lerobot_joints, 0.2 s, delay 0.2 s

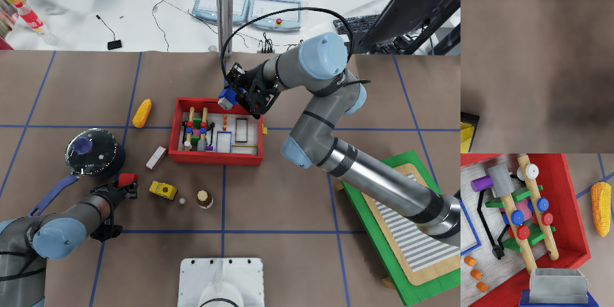R joints 44 -50 92 -55 112 -79, 590 -39 254, 34 51 -79, 33 72 61, 50. L joints -11 -87 -115 -118 -63 100, 358 321 61, 58 -1 -82, 2 100 0, 50. Camera 188 -20 788, 36 -1 -93, 0 -100 1
{"right_j1.pos": 43.7, "right_j2.pos": -50.0, "right_j3.pos": 91.6, "right_j4.pos": -55.0, "right_j5.pos": 111.8, "right_j6.pos": -79.1, "right_grip.pos": 57, "left_j1.pos": -11.3, "left_j2.pos": -87.5, "left_j3.pos": -115.4, "left_j4.pos": -117.7, "left_j5.pos": -63.0, "left_j6.pos": 99.7, "left_grip.pos": 57}

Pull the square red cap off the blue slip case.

{"right_j1.pos": 43.7, "right_j2.pos": -50.0, "right_j3.pos": 91.6, "right_j4.pos": -55.0, "right_j5.pos": 111.8, "right_j6.pos": -79.1, "right_grip.pos": 12, "left_j1.pos": -10.9, "left_j2.pos": -88.5, "left_j3.pos": -112.4, "left_j4.pos": -119.7, "left_j5.pos": -62.7, "left_j6.pos": 99.4, "left_grip.pos": 11}
